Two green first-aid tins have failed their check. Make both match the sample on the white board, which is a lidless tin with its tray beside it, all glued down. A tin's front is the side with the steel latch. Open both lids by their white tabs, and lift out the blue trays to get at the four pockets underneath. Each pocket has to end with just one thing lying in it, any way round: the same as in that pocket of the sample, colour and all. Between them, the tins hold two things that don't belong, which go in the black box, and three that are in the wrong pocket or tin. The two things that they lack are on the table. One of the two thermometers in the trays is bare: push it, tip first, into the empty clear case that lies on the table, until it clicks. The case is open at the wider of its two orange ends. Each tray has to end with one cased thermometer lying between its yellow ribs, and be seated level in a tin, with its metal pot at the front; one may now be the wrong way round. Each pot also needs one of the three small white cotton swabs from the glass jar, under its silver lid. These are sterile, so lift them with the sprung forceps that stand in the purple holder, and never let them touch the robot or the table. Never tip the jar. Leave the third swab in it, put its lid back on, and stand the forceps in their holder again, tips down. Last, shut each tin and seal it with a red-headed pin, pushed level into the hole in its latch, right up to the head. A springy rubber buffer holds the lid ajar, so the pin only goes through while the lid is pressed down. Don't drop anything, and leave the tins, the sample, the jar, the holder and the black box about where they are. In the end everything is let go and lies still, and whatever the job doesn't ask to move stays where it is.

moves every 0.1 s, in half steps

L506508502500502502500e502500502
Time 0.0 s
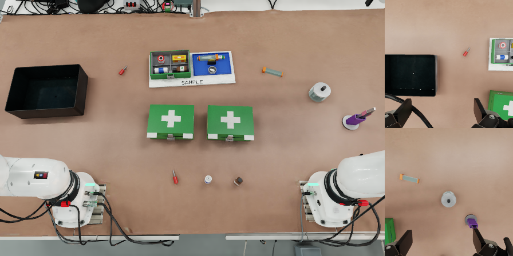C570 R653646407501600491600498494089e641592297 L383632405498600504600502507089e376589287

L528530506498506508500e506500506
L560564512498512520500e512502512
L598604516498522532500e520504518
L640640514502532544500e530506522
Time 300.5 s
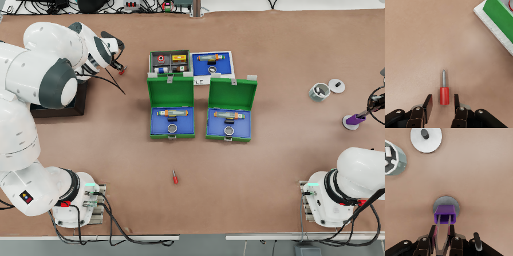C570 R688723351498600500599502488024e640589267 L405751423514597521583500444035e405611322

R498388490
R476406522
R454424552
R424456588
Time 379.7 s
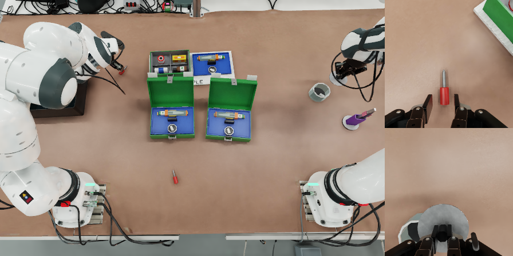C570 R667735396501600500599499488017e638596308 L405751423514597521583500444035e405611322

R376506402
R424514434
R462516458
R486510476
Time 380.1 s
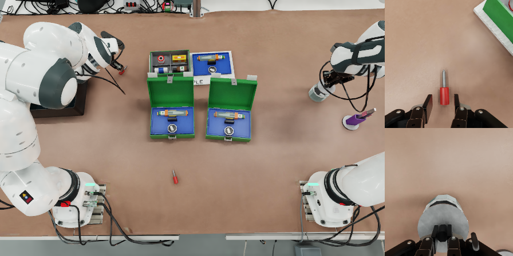C570 R656737388499600499599501488017e639593301 L405751423514597521583500444035e405611322

R492506484
R492504488
R492504488
R492504486
R492504486
R492506486
R492506486
R492506486
R492506486
R492504486
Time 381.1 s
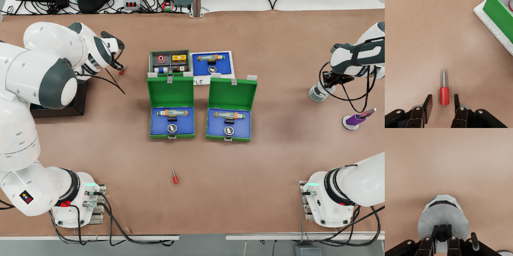C570 R656738387499600500599501488017e639593301 L405751423514597521583500444035e405611322

R492504488
R492500492
R494498494
R494496496
R494496496
R494496496
R494496496
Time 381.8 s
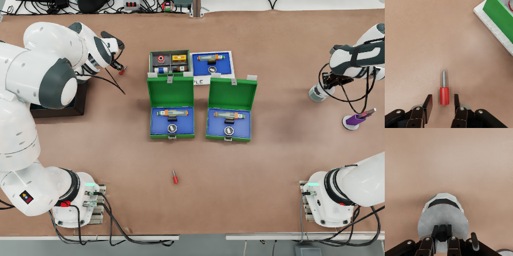C570 R656739387499600500599500488017e639593301 L405751423514597521583500444035e405611322

R494496496
R496496496
R498496496
R500496496
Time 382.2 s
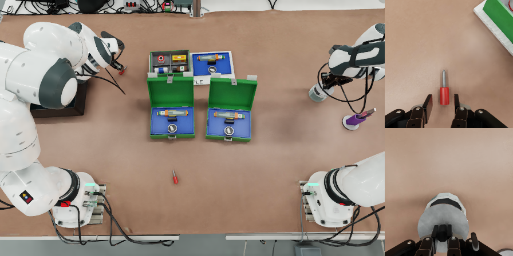C570 R655739387499600500599500487017e638593301 L405751423514597521583500444035e405611322

R502496496
R504496496
R504496496
R502496496
R502494496
R502494496
R502494498
R502494498
R502494498
R502494498
R502494498
R502494498
R500494498
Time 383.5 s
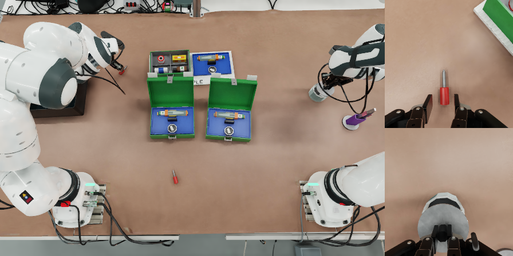C570 R655739386500600500599500488017e639593301 L405751423514597521583500444035e405611322

R498496498
R498496496
R498498496
hold
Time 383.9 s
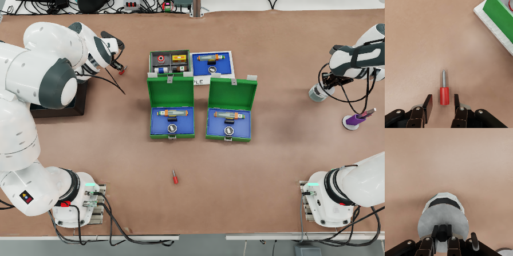C570 R655738386500600500599500488017e639593301 L405751423514597521583500444035e405611322

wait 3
R500504504
R500510508
R500510508
R500516512
R500520516
R500522518
R500522518
R500522518
R500522518
R500522518
R502520516
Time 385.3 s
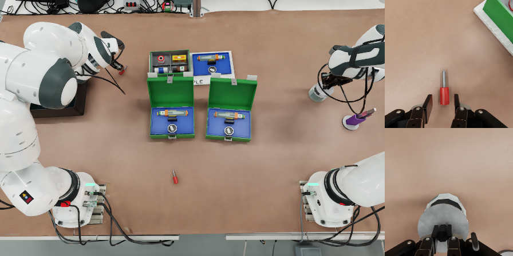C570 R655739387499600501599501488017e638593302 L405751423514597521583500444035e405611322

R504516512
R506510508
R504504506
R504500504
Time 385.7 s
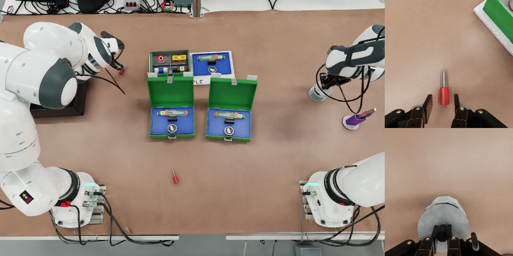C570 R655741388500600500599500488017e637594305 L405751423514597521583500444035e405611322

R502498502
hold
hold
hold
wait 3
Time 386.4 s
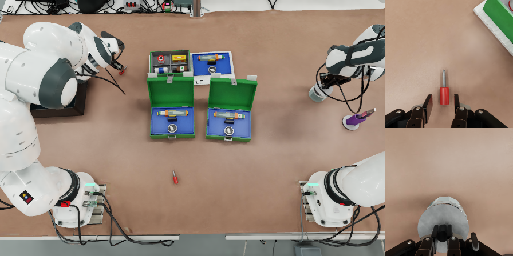C570 R655741388500600500599500488017e637594305 L405751423514597521583500444035e405611322

hold
hold
hold
hold
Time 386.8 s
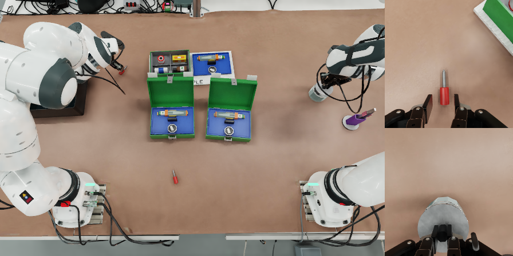C570 R655741388500600500599500488017e637594305 L405751423514597521583500444035e405611322

hold
hold
R498504500
R500510500
R500516498
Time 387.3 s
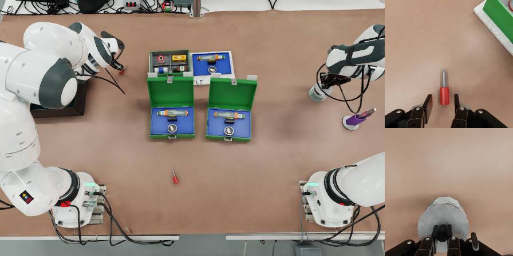C570 R655741388499600500599501488017e637595305 L405751423514597521583500444035e405611322

R502516500
R504514500
R504510504
R504506504
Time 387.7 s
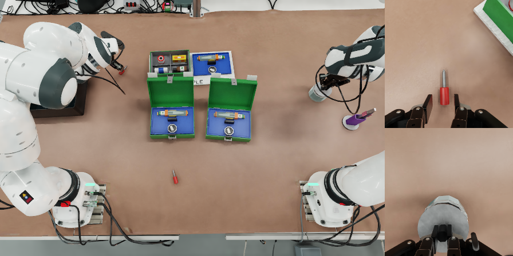C570 R655743388499600499599501488017e636595306 L405751423514597521583500444035e405611322

R504504506
R504502504
R504502504
R504502504
R504502504
R504502504
R504502504
R502502502
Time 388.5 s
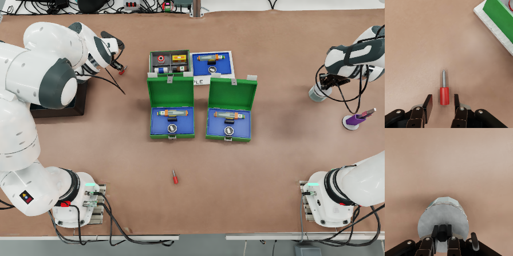C570 R655743388499600500599501488017e636595307 L405751423514597521583500444035e405611322

hold
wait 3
R500504500
R500508500
R500512498
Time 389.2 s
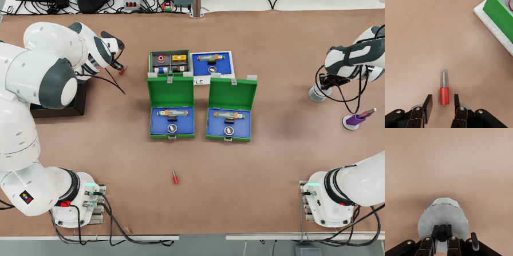C570 R655744389500600500599500488017e636595307 L405751423514597521583500444035e405611322

R500516498
R500516498
R500516498
R500514500
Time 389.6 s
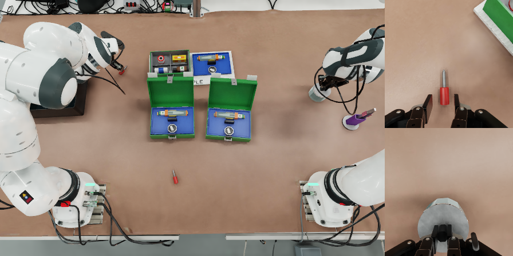C570 R655746388500600500599500488017e635596309 L405751423514597521583500444035e405611322

R500514500
R500512500
R500500500
hold
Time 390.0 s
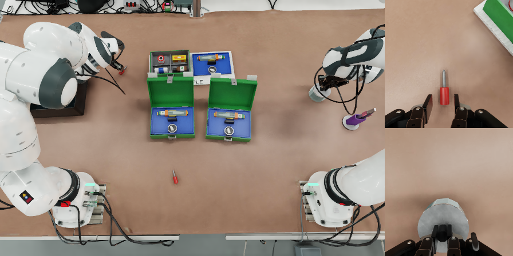C570 R655746388499600500599501487017e635596309 L405751423514597521583500444035e405611322

hold
hold
R500500500500500500523
R500500500500500500523
R500500500500500500523
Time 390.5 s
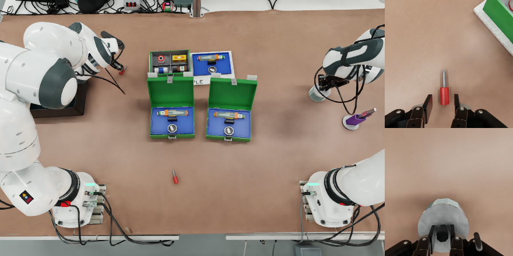C570 R655746389499600500599501487031e635596309 L405751423514597521583500444035e405611322

R500500500500500500515
hold
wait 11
R500482498
R500466498
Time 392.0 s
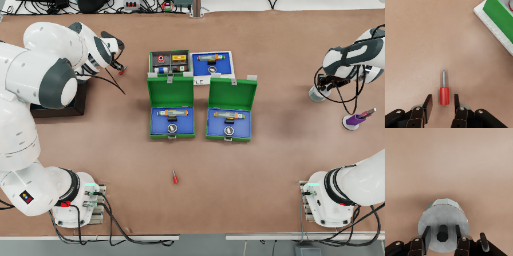C570 R655746389499600500599501488040e635596309 L405751423514597521583500444035e405611322

R500442498
R500422496
R470400492496502504500
R440386492492502506500
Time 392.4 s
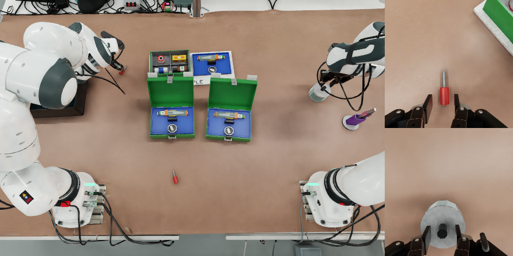C570 R655738391500600500599500488040e637594304 L405751423514597521583500444035e405611322

R390394494488502510500
R352408498484500510500
R330426502480500508500
R322438504478500506500
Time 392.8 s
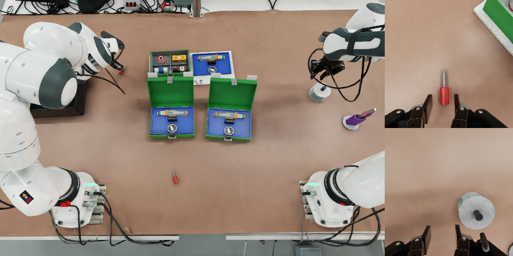C570 R635725392495600493599504489040e637592298 L405751423514597521583500444035e405611322

R322444508476502508500
R326448512476502508500
R332452518474502508500
R334456522474502506500
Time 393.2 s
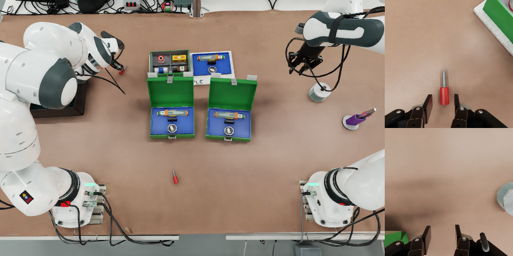C570 R607717393489598483599509489040e632593300 L405751423514597521583500444035e405611322

R332458524474502506500
R330458524474502506500
R330456524474502506500
R330454526474502504500
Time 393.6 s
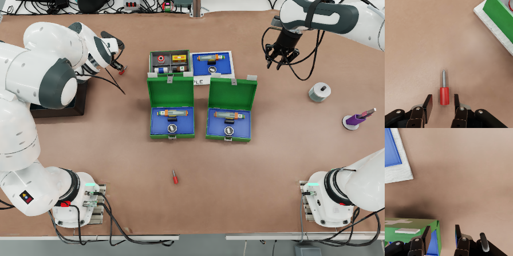C570 R581710395484595472599513489040e623598308 L405751423514597521583500444035e405611322

R358484524478502504500
R384514522482502502500
R432530514488504498500
R468532506490504496500
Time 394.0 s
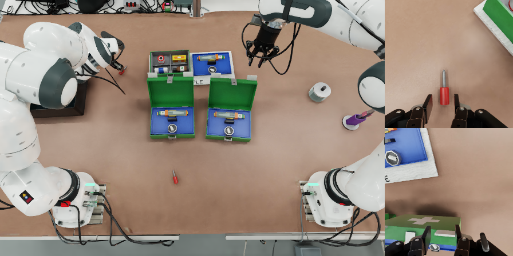C570 R565711398482593467598515488040e615604316 L405751423514597521583500444035e405611322

R488516502492504496500
R494500498496504498500
R494488498
R496484496
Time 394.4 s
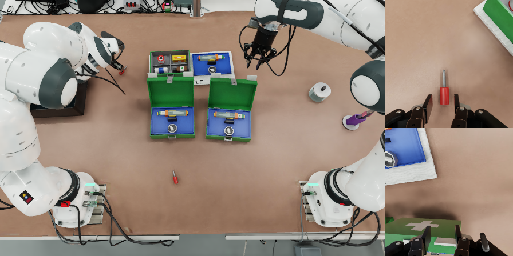C570 R564716399483592465598513488040e613606319 L405751423514597521583500444035e405611322

R496486496
R496486496
R496486496
R496486496
R496486496
R496486496
R498488496
R500490494
R500492494
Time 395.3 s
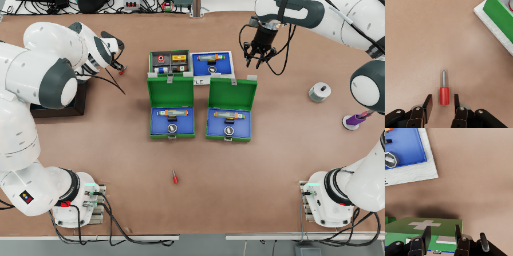C570 R564715399483592465598513487040e613606319 L405751423514597521583500444035e405611322

R500494494
R500496494
R500496496
R502496496
R502496496
R502498496
R502498496
R500498494
R500498494
R500498494
R502498496
R502498496
R502498496
R502498496
R500498496
R500498496
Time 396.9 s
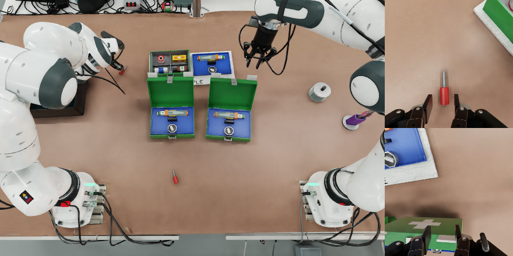C570 R564714399483592464598513486040e613606318 L405751423514597521583500444035e405611322

R500498496
hold
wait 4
R500508494500500500460
R500520490500500500460
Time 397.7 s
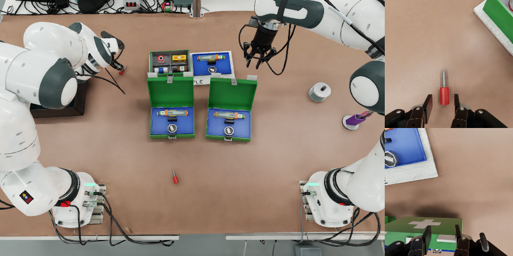C570 R563715398483592464598513486031e613606318 L405751423514597521583500444035e405611322

R500530486500500500461
R500540484500500500476
R500548484500500500492
R500554488
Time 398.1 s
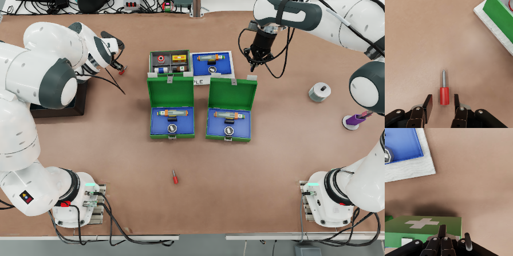C570 R564717396484591463598512486000e613606318 L405751423514597521583500444035e405611322

R498546482
R496538476
R494518468
R492500462506498504500
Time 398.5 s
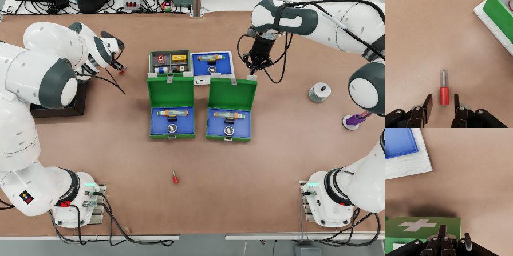C570 R563722392484591462598511486000e612606317 L405751423514597521583500444035e405611322

R494482454506500504500
R496470448506500504500
R496462432
R496462418
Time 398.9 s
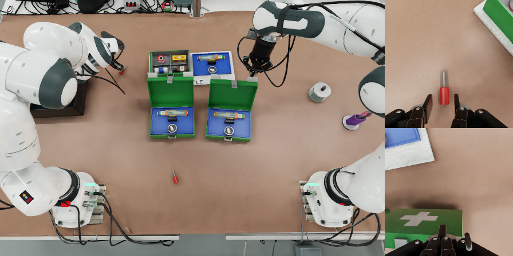C570 R562718386483591462598512486000e615602312 L405751423514597521583500444035e405611322

R496468404
R496476392
R498490384
R502502380506498498500
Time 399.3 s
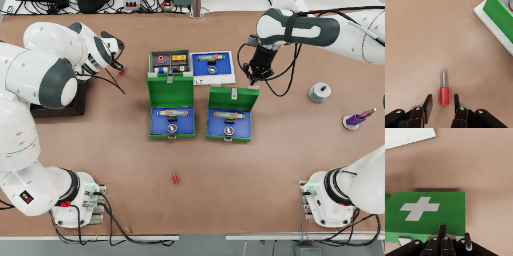C570 R559713372481590461598514485000e620596303 L405751423514597521583500444035e405611322

R504518382506498500500
R508530386506500502500
R508542398504502504500
R506550406502502506500
